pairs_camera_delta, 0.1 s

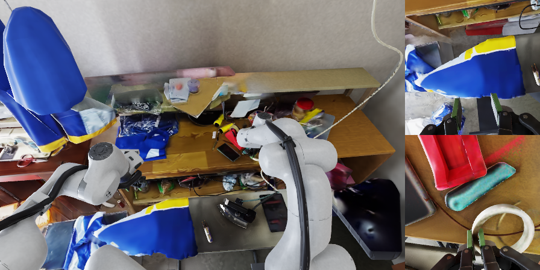R 308 131 1290, 1 66 75, 91 -31 26, 10. L -295 229 903, 1 53 85, 100 -6 3, 48. Camera 1079, -1 -67 -75

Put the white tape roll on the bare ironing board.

R: position x=+0 y=-13 z=-19 rotation rx=-0.3 ry=+0.0 rz=+0.0 grip=-10 | L: rotation rx=+0.0 ry=+0.0 rz=+0.0 grip=+1
